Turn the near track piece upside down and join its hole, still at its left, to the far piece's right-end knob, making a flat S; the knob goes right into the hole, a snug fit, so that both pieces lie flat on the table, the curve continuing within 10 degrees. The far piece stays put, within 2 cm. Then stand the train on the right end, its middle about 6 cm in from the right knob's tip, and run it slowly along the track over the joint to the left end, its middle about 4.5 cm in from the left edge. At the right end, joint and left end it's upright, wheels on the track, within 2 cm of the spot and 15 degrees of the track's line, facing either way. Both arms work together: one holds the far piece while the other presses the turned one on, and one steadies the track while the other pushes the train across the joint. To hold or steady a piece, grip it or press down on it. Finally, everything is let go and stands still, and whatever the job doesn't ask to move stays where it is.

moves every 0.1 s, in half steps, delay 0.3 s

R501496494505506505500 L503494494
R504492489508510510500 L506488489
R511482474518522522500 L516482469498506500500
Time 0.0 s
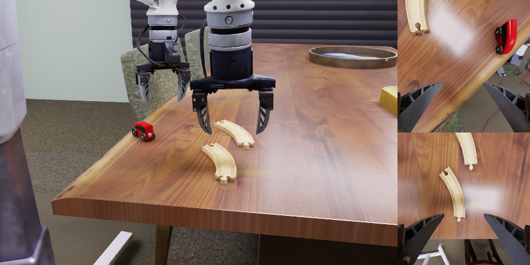C520 R519562418506599508599495488083e484430367 L478570499499600492413495450082e407465518

R515474466526532532500 L526478452498510498500
R525470456530538534500 L535486433498512498495
R522470458532540537500 L542494421496512497495
R522472459532542537500 L543500415496514497494
R521474463532540537500 L543500417498516498500
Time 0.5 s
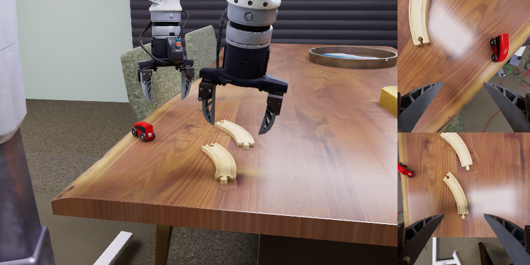C520 R519558413491597524595516472083e488431354 L482567492500600491412495453081e412464517

R520476471532540537495 L541500414498516498495
R519480475532540537495 L543500415496514497500
R516484483531540539493 L545500417496514497494
R515486487531540539495 L545498417498514498500
R514488489531538539493 L543498415498514498495
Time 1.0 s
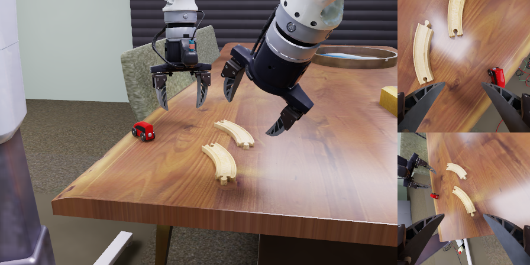C520 R524549406474578557569556454080e491440334 L493566471501599488407497464073e428461513

R512488488531538539495 L545500413496514497500
R514486491532538537493 L545500415496514497495
R512484492534538537495 L545500413497514495500e567492448
R512486492533538539493 L540500420499512496495e561490449
R510488492531538539495 L535500433500512498500
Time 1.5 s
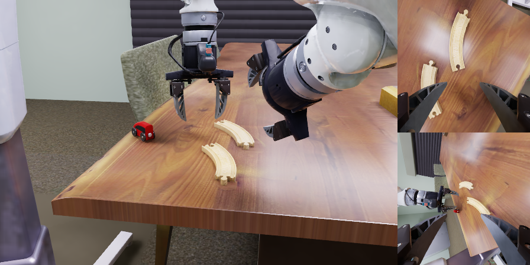C520 R527544404477548585527587458070e492453321 L504566450501599485403498475066e446461505

R505488493526532534494 L529500446498510500500
R501490494523526529500 L521500453498508500500
R500492498517518520500 L514500470
R498498498510510512500 L508500479
R500496500505506507500 L504500491
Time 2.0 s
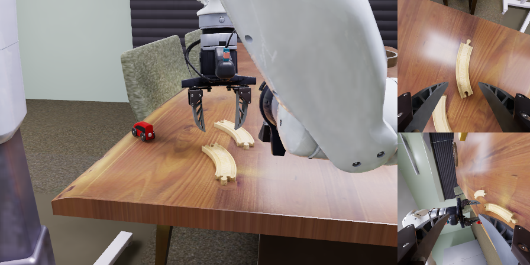C520 R531540403497518598487597482060e489463312 L513566433502599484401500485061e458460494

L501500496
hold
hold
hold
L499514496
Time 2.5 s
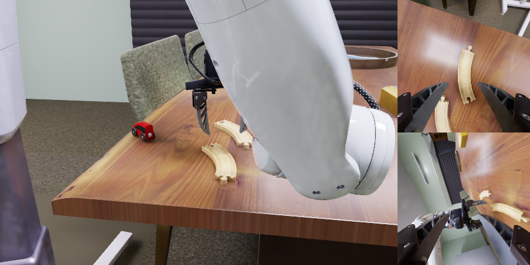C520 R531539402503512599478597489059e488465310 L515566429502599483401500487061e461461491

L499528496
L499548494500502500500
L500562492498504500500
L497556493
L496540497
L500524498
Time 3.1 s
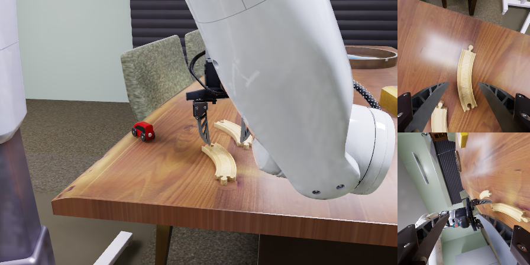C520 R531539402503512599478597489059e488465310 L515573428502598482401500487061e462464490

L500520498
L502512500
L500506502
hold
hold
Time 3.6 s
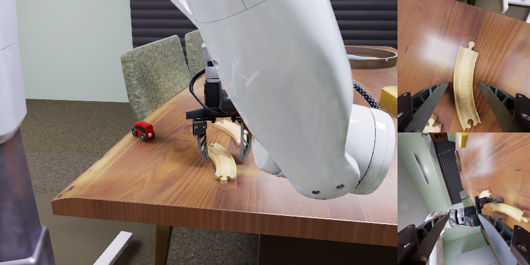C520 R531539402503512599478597489059e488465309 L515580427502598482401500488061e464469488

L502502502502500498460
L502502502502500498460
L498500500500502500460
L500500500500500500461
L500500502500500500461
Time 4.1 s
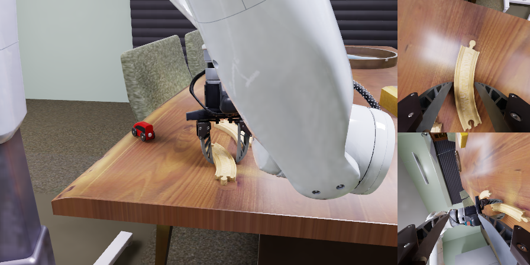C520 R531539402503512599478597489059e488465309 L515581427502598483401500488043e464469488

L500500502500500500461
R499500504 L500482500
R499500506 L500464500
R500500510 L504438501491512482490
R499500514 L506422501484522466490
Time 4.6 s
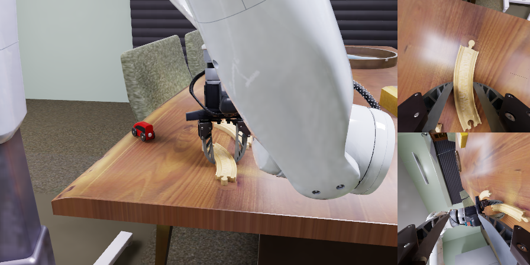C520 R531539402504512599478597489059e488465310 L515581427502598483401500488039e463469489

R500500520 L503424507480528457490
R499502526 L505432507477530453490
R498502532 L498442512476530455490
R497504536502498498500 L498448512478530455490
R498502542e506518511 L500456512478530455490
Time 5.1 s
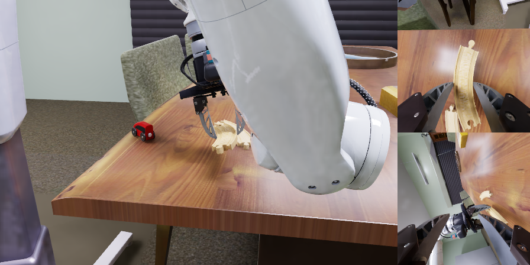C520 R532539405504512599478597489059e489465311 L516565426522593469403525505039e451463501

R500504543e504518509 L500464512478530455490
R502500541 L499474516478528455490
R500502541 L499480514478528457490
R501502539 L501484516478528457490
R499502535 L503486517480528457490
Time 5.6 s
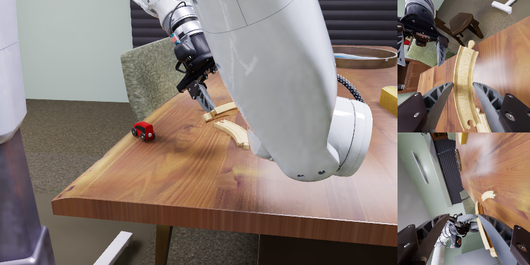C520 R531540414503511599478597490059e491467314 L516552427544568441428566523039e429465514

R500504531e500520500 L501488518480528457490
R501504527e497522495 L501486515480530455490
R504498521 L502488511480530455490
R502498519 L503484507480532455490
R501500516 L503488507483528462490
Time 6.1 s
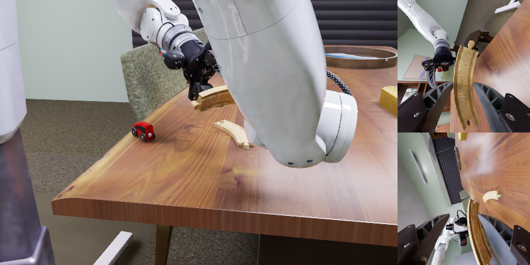C520 R531540423503512599478597489059e492470317 L516545429545533417470593521039e426472515

R500502512 L505490505486522469490
R500502508e494520491 L504494503490514480490
R502502509e492522486 L504498501494510487490
R505496505 L504498501497504493490
L506498499
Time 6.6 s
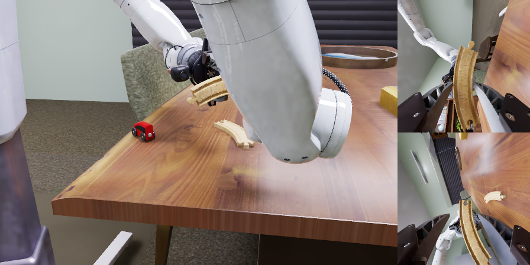C520 R531540426503511599478597490059e492471318 L515541431529505405507599507039e438481509

L504498499
hold
hold
hold
hold
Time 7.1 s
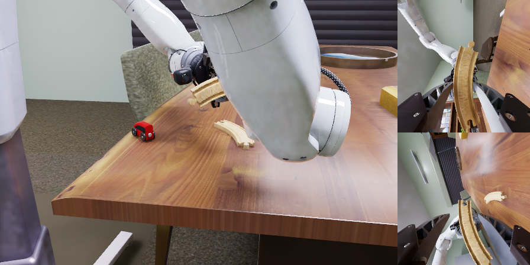C520 R532540427503511599478597490059e492474316 L515541431527502404511599505039e441483507

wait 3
R502502511
R504504523
R504506544500498502500
R504506554
R501504547e501526515
R499504535498500500500e496528501
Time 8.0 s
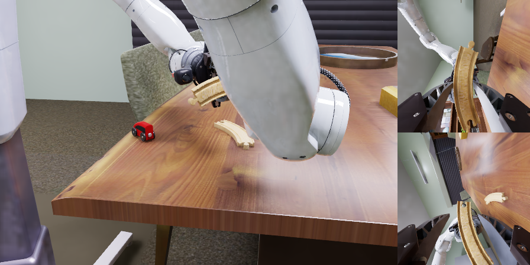C520 R532541430503511599478597490059e492475318 L516541431527502404512599505039e441483507

R504498523
R503496517
R498500512502500500460
R497500506500500500460e496510497
R498500502500500502460e497508495
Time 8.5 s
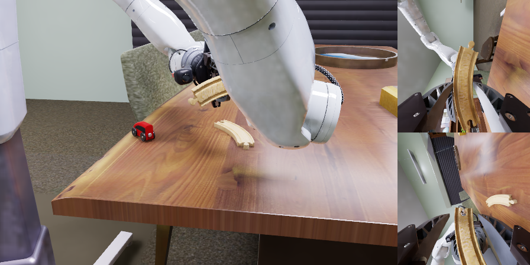C520 R533542439503512599478597489059e493479322 L516541431527502404512599505039e441483507

R498498500502500502462
R498498502502500500462
R498498502500500500462
hold
hold
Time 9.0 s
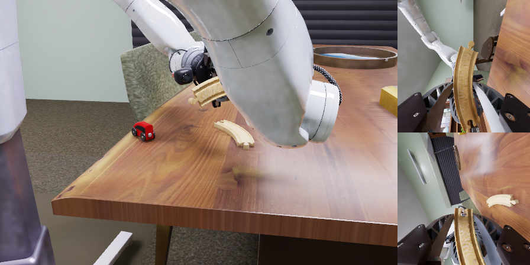C520 R533542440503512599478597489038e493480322 L516541431527502404512599505039e441483507

hold
hold
L498500500500500500517
R500500500 L500500500500500500517
L500500500500500500515
Re497510495
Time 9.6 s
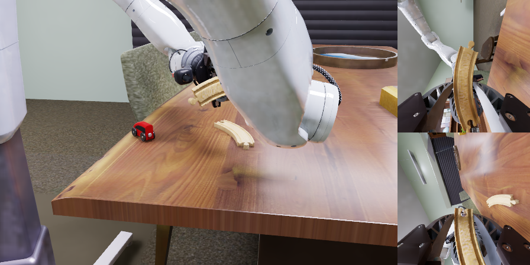C520 R533542440503512599478597489038e493480321 L516541431527502404512599505040e441483507

R501500484500498498490e491508482 L495500517
R503498464498498498490 L492500533
R502504468490490480490 L490504563504490513500
R496506481483480464490 L490508582505482527500
R499508494480476455490 L496510573505472538500
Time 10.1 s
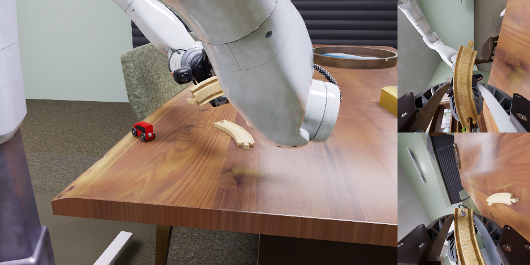C520 R532542438502512599478597488038e492480321 L515541432526501404512599505055e439483507

R500510500479474453490 L504512552505468546500
R498510502477472453490 L502506541503468547500
R498510502477472453490 L504504542503466545500
R500508502477472453490 L502506541505466548500
R497510504477472453490 L501506539505468548500
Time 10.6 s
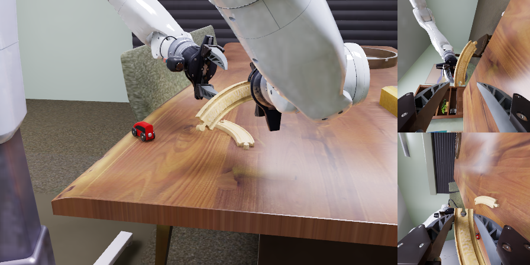C520 R530545435489530595516594471038e493474321 L515544448543517412478597508055e427476514

R495510505479472453490 L505504540503468545500
R493510505479472453490 L505504540503468545500
R493512503477472453490 L505508538505468546500
R493510503477472453490 L505510538505468546500
R491518504477470453490 L505516536503468545500
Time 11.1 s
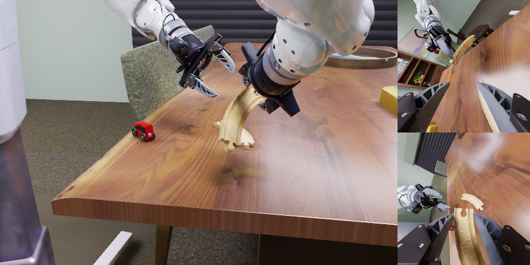C520 R529549435485555582561570464038e495464326 L516548459555545429436577499055e412469517

R491524504477470453490 L507520536503468545500
R491536504478472455490 L506532534505470546500
R491542504478472455490 L509540536505470546500
R489552502476470455490 L509548536505470546500
R489554504476470455490 L509550536507470546500
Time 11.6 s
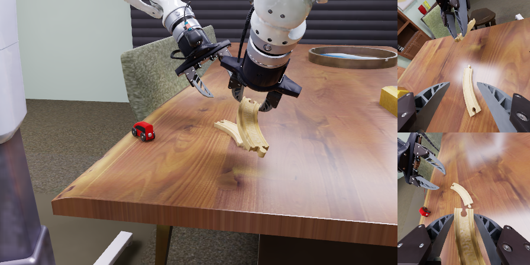C520 R528554435495576564592529473038e495454333 L517555470547571448412542478055e412466517

R489550504481476462490 L506546530507474540500
R489542504486480469490 L508538524504480533500
R493530503490486478490 L505526517504486523500
R493522503492490486490 L506516511504492513500
R498510502497496495490 L502508502501498506500
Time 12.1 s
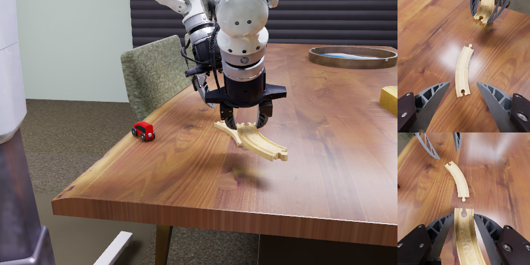C520 R527567435513586549599488495038e496450343 L518567480527589462411507454055e428463514

R498504502
hold
hold
hold
R503508507 L505510497
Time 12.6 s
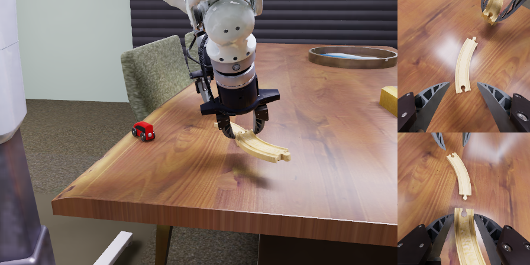C520 R526570435518587546598480501038e496451347 L518570482520592465413500450055e435463511

R503514515 L507520495
R504522523500498498490 L510534492
R504528529 L512544488
R505524525 L511538488
R504516519 L508528491
R504506511 L507518493
R501500506 L505514495
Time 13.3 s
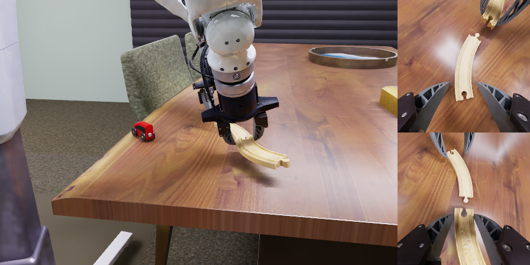C520 R526575439518587546598479501038e497454351 L520577480520592465413500450055e439466510

R501498506 L503506496498498498460
R501498506 L502500500500498498460
R501498504 L500500500500500500460
R501498504 L500500500500500500462
L500500500500500500462
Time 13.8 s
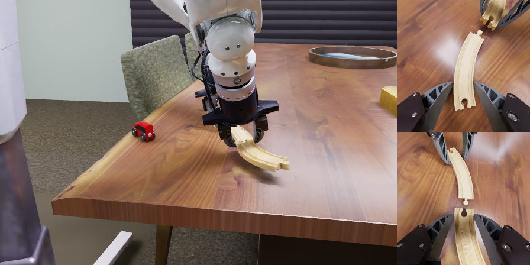C520 R527577440518587546598479501038e497456353 L521581479521591465414500450040e441468508

L500500500500500500462
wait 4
R498500508
R499500516
R500500512
R500502508
R502504509
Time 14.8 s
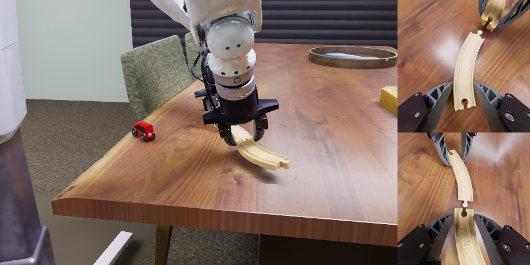C520 R527577442518587547598479502038e497457354 L521581479521591465414500449038e441468508

R500506512
R500508510
R499510504
R500510500
R500508500
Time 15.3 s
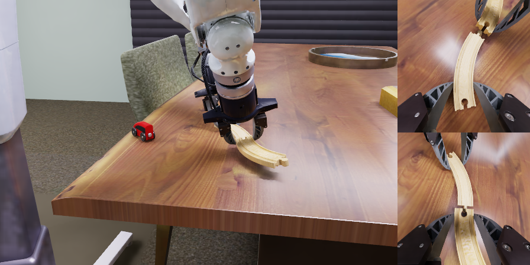C520 R527577445518587547598479502038e497458356 L521581479521591465414500449038e441468508

R502506498
R503504496
R505504497
R506504499
R506504499
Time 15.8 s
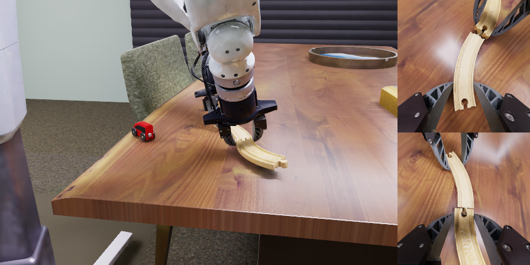C520 R527578446518586547598479501038e497459357 L521581479521591465414500449038e441468508

R504504499
R504504499
R502506498498500508490
R500506498499500514490
R502506498499502518490
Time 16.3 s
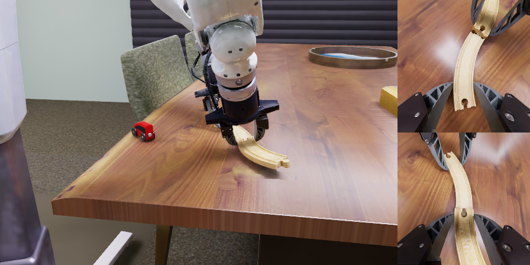C520 R528578447518587547598479502038e497460358 L521581479521591465414500449038e441468508

R500506498499502518490
R500508498501500518490
R500506498501500518490
R500508498500502510490
R498510498
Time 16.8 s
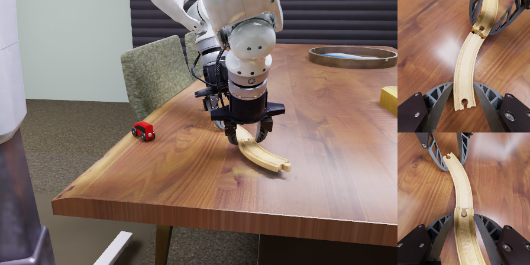C520 R529579447506588547600493502038e497462359 L521581479521591465414500449038e441468508

R496512497
R496510497
R496510497
R496508497
R496506497
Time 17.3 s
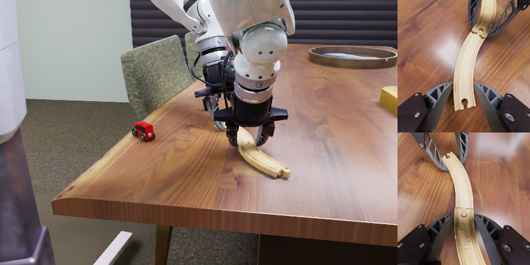C520 R528581447501588547600499501038e497465359 L521581479521591465414500449038e441468508

R496506497
R496506497
R494506497
R495504495
R497504495
R496506497
R497506495
R496502497500500502516 L500500500500500500516
R498500500500500500516 L500500500500500500516
R498500500500500500514 L500500500500500500514
R500500500
R500488498 L500482500
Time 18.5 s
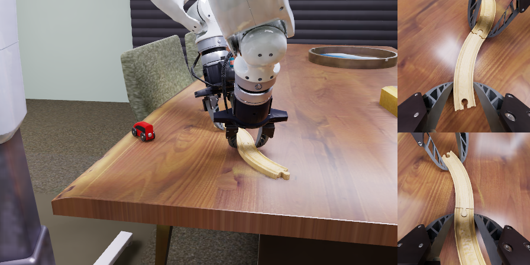C520 R528581447500588547600499501045e497465359 L521581479521591465414500449045e441468508

R501476496 L500464500
R514460472 L478432500
R524450452504500501500 L456410496498498498500
R538458420506500499494 L417440488496496497500
R542472400506502499494 L381478483496494497500
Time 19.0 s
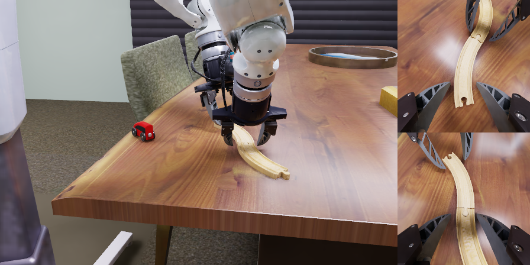C520 R528579446500588547600499501053e497463357 L520575478520591465414500450053e437466510

R542484388506504501483 L361498481494492499500
R542486390508502502486 L365494480493492497500
R541492394506502501477 L368494478494494497500
R542494398506502499483 L368494476494492497500
R537496415504502499479 L390494479494492497500
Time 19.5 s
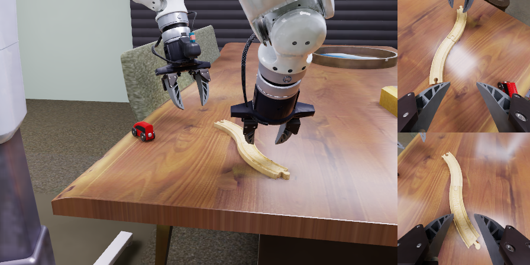C520 R536571425499585553600500502039e497456341 L495566475523590464416500446053e408466516

R532498429504504501487 L407494484494492497500
R521498455504502501487 L436496492496496497500
R517502467500502500494 L458498496
R507502485 L482500499
R505500493 L494500499
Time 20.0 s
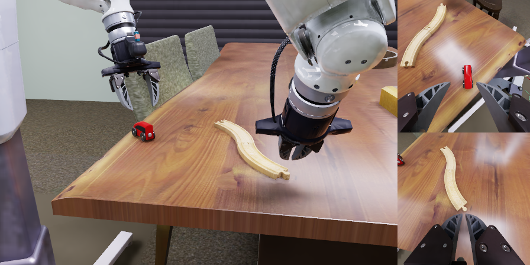C520 R543570405499582557600500502003e495457329 L466565471527589462418500443053e372478508

hold
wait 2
L504512499500498500500
L511524494500496500500
L515538487500496502500
L518546483500496502500
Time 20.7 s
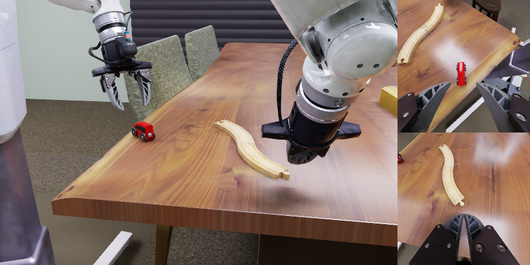C520 R545570402499582557600501501000e495457328 L463565470528588462419501442053e367478505

L513542484
L509536487
L506526489
L504522491
L503512496
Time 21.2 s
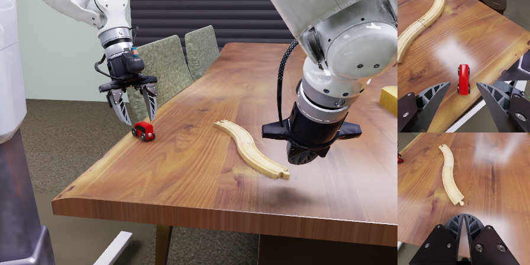C520 R545570402499582557600501501000e495457328 L467574467529588463421500439053e374478509

L500506500
hold
hold
hold
hold
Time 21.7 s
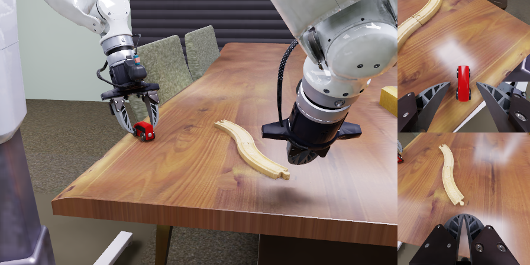C520 R545570402499582557600501501000e495457328 L468577466529588463421500439053e378477511

L500500500500498500460
L500500500500498500460
L498500500500500500460
L500500500500500500479
L500500500500500500480
L500500500500500500480
hold
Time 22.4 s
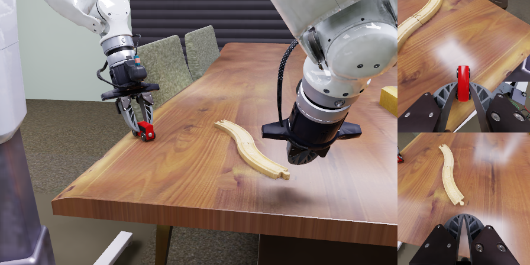C520 R545570402499582557600501501000e495457328 L468578466529588463421500439020e378477511

L502486498
L505470495
L532450482
L553436468500504498490
L585454449501510496490
L601480440503510496490
L599498440504512501490
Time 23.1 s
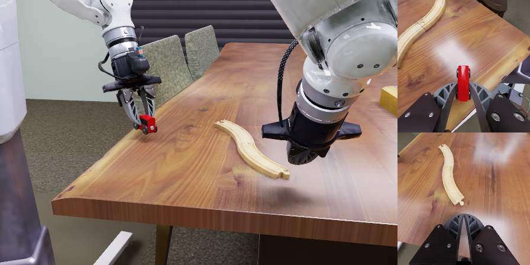C520 R545570402499582557600501501000e495457328 L471571463528588463421499438020e382476512

L597502439504512501490
L602502438504510501490
L603500432504510501490
L605498433502510498490
L607498431500510498490
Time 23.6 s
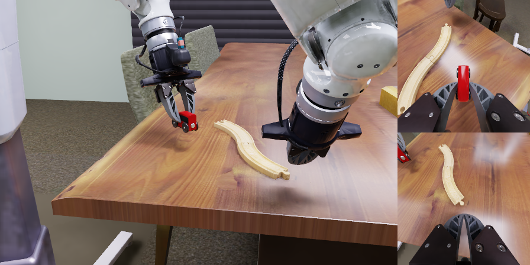C520 R545570402499582557600501501000e495457328 L496566448527588460418499443020e420460515

L602500434500510500490
L598502434500508498490
L580514444500506498490
L562524455
L538524473502504500490
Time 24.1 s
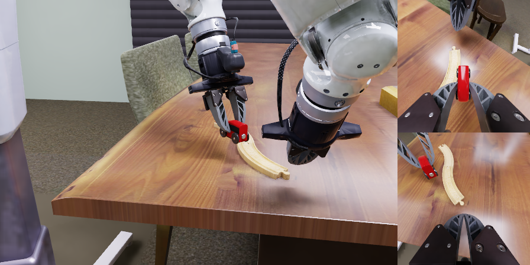C520 R545570402499582557600501501000e495457328 L522566432524588459414500449020e450458501

L524518480
L512508490
L505502495
L503498496
L501498496
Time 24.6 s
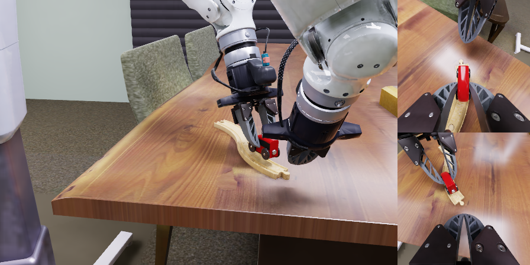C520 R545570402499582557600501501000e495457328 L534571424523589459412501452020e462462491

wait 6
R497508514 L500506500
R495516526 L500510498
R490528543 L502514500
R488532551502500498500 L504514501
R488530539 L504512503
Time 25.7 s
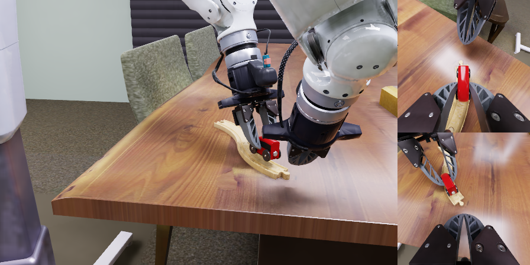C520 R545571403499582557600500501000e495458329 L534571423522588459412500452020e462462490

R492526521 L504510503
R498520510 L503508505
R497516506 L501506504
R495512503 L502504502
R495510503 L502502502
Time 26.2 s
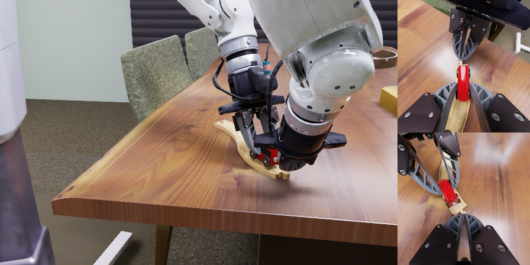C520 R543578410500582557600500501000e497462333 L534574423522588459412500453020e463464489

R493510503 L501502504
R494508501 L501502504
R494508501 L501502504
R494508501
R494508501
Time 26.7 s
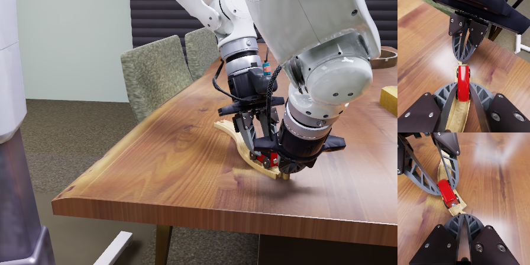C520 R544579411500581558600499501000e497464334 L534574423523588459412501452020e463464489

R494508501
R494508501
R494508501
R494508501
R492508500 L498502502
R492508500
R494508499
R494508499
R494508499
R492508500
R492508500
R494508499
R494508499
R494508499 L500502502498504502490
R492508500 L499502504498506502490
R492508498 L497502514500508502490
R494508499 L494502519500512500490
R494508499 L493502527500512500490
R494508499 L492502531502512500490
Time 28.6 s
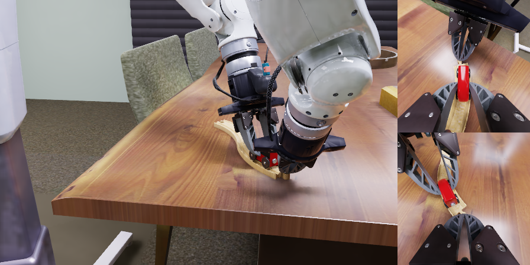C520 R544579411500581558600499501000e497464334 L534575423521588457411499455020e463465489

R492508498 L494502533502512500490
R492508498 L494502531502514500490
R494508499 L494502533502514500490
R494508499 L494502533502512500490
R492508498 L495502534502512500490
